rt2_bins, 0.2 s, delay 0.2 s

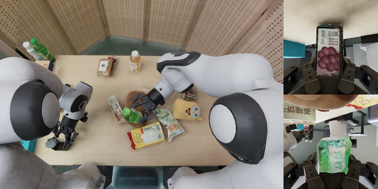R 294 17 180, -67 71 -20, -73 -69 -1, 58. L 164 395 80, -81 41 -41, -45 -89 2, 51. Camera 122 -16 900, 36 1 -93, 3 -100 1

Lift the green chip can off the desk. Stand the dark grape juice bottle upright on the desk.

0 128 128 128 128 128 128 202 128 128 128 128 128 128 200
